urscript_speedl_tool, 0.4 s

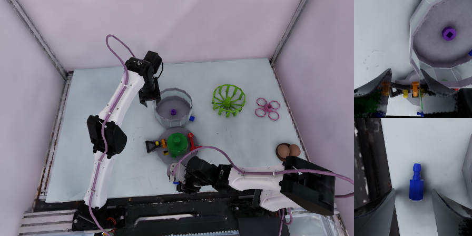R 11 903 201, -70 71 5, 8 0 100, 47. L -124 789 524, -4 97 26, 99 0 17, 36. Camera 923, -1 87 49, 100 1 0

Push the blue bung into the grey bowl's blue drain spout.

speedl(in_tool([0.001, 0.000, -0.001, 0.01, 0.01, 0.01]), a=5) # right
rq_move(110) # right
speedl(in_tool([0.000, 0.000, 0.000, 0.00, 0.00, 0.00]), a=5) # left
rq_move(149) # left
